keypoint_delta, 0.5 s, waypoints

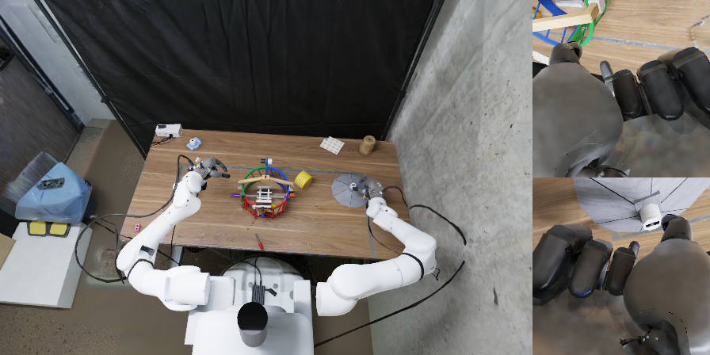R 486 1292 725, -23 94 26, -74 0 -67, 42, tips -76 -137 231, -72 -189 231, -31 -138 134, -12 -143 127, 7 -146 125. L -173 1116 689, 56 83 0, -42 29 86, 31, tips -53 150 220, -52 190 221, -18 147 127, 0 153 117, 17 159 112. Camera 1378, 1 86 51, 100 -1 0

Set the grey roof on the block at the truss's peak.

R479526537521513468526510451t500500500i500500500l500500500 L500500500498501504502499496t500500500i500500500r500500500
